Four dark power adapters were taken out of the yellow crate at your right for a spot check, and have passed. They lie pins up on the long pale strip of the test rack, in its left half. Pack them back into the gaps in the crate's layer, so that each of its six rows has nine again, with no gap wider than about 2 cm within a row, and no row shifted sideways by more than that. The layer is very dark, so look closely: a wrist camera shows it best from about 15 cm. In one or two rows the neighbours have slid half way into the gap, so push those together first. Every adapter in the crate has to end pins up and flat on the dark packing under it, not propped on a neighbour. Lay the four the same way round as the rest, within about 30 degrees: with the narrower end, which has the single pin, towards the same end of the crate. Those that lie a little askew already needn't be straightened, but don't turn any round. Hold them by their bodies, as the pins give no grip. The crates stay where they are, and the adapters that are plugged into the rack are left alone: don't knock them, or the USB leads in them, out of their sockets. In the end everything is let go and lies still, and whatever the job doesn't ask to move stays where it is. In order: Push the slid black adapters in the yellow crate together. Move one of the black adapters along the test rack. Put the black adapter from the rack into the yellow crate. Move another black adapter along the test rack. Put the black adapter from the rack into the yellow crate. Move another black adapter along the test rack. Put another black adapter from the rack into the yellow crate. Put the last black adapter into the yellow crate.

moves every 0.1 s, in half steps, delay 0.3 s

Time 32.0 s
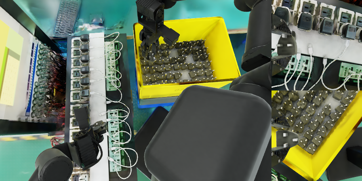C575 R521665341513598485431498427043e586583351 L454682258487595529593501537047e431593170

R587568574500446500490 L496546558501470499490
R599570588501438499490e535470495 L489546528500486500490
R624580610503430497490e565476488 L490536513
R639594624501424496490e580486483 L494520503
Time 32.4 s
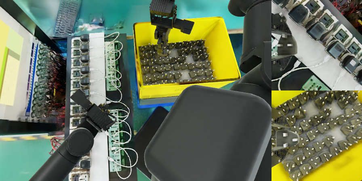C575 R538677355518598491461499408043e585587351 L454686275475595520565501576047e430604188

R643604631500418497490e590496479 L499506501
R627612610497424497490e570508482 Le496482510
R611620581491430494490e547520487 Le494480511
R590606543489444492490e524524493
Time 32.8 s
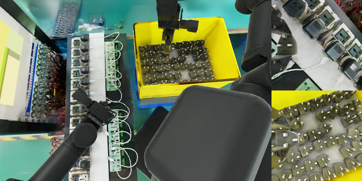C575 R549688366518598498478502402043e589585350 L452692278474595519561501579047e431607192

R567588509489462489490e503524497
R538544490494490492490
R501510499
hold
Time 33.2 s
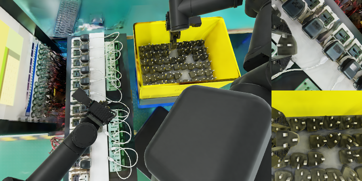C575 R562705379518598503509501400043e595587349 L452692278474595519562501579047e430606193

hold
hold
hold
hold
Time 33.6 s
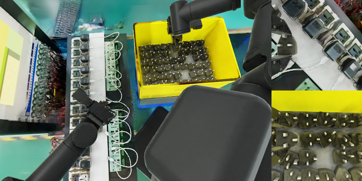C575 R564709378520598502511500401043e594589349 L452692278474595519562501579047e430605193

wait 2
R500506500 L497508503
R501512501 L493514504
R503516500 L490518502
R503516500 L493520502
R501516499 L493520502
